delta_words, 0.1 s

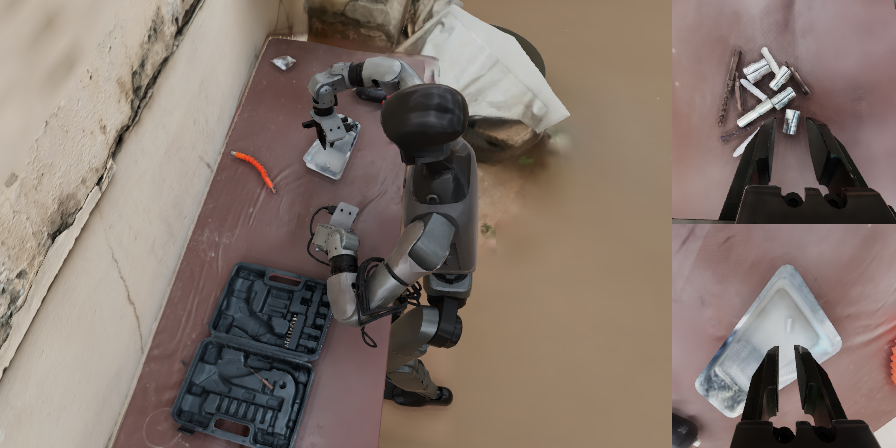R -15 1044 963, 8 98 -16, -93 2 -36, 13. L 25 1101 688, 22 87 45, 90 -1 -43, 28. Camera 1119, 1 83 56, 100 -1 0

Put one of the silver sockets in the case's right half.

R close 1 L right 1 down 7 tipaway 0 close 5
